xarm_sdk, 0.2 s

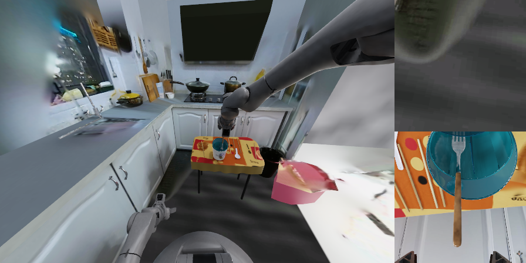R 715 -175 286, 70 -18 -69, 25 97 -1, 57. L 441 235 -182, 51 2 -86, 1 -100 -2, 119. Base. Camera 42 27 662, 86 -1 -51, -2 -100 -1
right.set_servo_cartesian([714.8, -175.1, 286.5, -179.5, 46.3, 166.0])
right.set_gripper_position(407)
left.set_servo_cartesian([441.3, 235.3, -181.6, -178.8, -30.8, -0.1])
left.set_gripper_position(841)
base.move(0.0, 0.0, 0.0)

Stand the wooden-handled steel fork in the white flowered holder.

right.set_servo_cartesian([713.8, -174.8, 285.9, -179.4, 46.3, 166.0])
right.set_gripper_position(419)
left.set_servo_cartesian([441.3, 235.4, -181.6, -178.8, -30.7, -0.1])
base.move(-0.2, -0.1, 0.0)
